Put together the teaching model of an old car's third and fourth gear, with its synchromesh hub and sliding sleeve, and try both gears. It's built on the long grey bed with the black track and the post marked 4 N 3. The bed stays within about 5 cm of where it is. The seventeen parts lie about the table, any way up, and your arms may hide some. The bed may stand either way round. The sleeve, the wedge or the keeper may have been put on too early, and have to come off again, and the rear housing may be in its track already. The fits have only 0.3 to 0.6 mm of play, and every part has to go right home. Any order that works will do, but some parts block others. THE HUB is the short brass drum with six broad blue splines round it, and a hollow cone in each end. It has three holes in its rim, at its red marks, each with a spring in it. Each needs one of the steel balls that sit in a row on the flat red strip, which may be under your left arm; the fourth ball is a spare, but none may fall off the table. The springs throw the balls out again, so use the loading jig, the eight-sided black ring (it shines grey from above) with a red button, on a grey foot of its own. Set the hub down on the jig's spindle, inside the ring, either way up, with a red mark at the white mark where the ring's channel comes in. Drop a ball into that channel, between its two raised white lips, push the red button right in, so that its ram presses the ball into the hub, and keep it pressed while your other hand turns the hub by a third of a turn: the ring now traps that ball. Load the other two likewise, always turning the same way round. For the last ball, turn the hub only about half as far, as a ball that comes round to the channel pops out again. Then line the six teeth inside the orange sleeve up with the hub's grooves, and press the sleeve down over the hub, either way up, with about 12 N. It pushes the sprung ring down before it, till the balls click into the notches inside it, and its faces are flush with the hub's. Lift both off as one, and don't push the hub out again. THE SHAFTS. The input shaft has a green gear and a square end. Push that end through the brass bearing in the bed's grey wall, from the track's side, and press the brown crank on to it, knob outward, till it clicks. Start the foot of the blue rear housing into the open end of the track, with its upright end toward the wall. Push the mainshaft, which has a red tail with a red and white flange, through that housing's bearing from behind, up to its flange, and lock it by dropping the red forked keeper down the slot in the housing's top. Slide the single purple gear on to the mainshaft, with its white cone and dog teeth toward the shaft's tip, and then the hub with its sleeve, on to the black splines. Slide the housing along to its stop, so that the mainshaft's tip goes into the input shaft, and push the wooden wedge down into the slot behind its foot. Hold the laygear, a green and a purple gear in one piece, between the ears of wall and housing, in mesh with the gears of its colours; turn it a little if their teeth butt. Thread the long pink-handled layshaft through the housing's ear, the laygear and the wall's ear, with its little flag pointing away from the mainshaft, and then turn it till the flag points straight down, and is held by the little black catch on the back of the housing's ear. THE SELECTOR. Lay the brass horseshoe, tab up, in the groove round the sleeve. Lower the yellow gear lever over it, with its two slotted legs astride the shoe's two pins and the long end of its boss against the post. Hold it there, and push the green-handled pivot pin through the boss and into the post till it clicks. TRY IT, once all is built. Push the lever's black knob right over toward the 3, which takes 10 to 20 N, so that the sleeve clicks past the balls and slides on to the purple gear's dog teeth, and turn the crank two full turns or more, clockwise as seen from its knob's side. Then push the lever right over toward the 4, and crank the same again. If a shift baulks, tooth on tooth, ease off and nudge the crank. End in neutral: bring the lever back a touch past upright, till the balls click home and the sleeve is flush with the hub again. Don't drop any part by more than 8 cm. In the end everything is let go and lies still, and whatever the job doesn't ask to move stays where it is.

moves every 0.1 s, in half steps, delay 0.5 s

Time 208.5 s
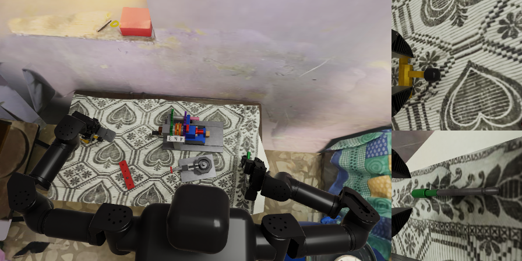C572 R569794314510585551402500519040e633714242 L378792341479597509460500408038e373709255

R501520512 L498524500500502500495
R504536524498498500500 L494544501500502500495
R506540523 L494548500
R507532519496500499500 L492538500
R503528514 L494530501
R501522512 L494524500
R500516510 L496518501
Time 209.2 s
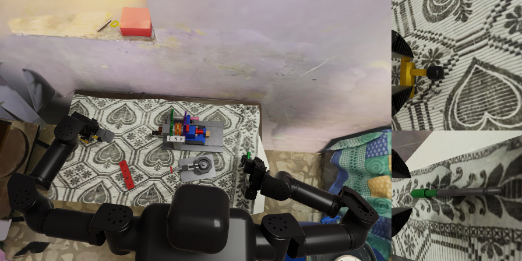C572 R570798316509586551402500519040e633715243 L376797342479597509459500409035e374710256

R500514506 L496516501
R499510504 L500510500
R499510502 L498510500
R499510504 L498510500
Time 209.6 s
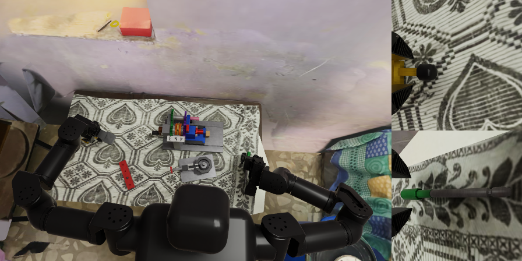C572 R571803319510586549402500519040e632718246 L375803342479597509459500409034e374712258

R499512504 L498514500
R499512504 L498512500
R499508502500498500460 L498508500500500500466
R498502500500498500460 L500502500500500500466
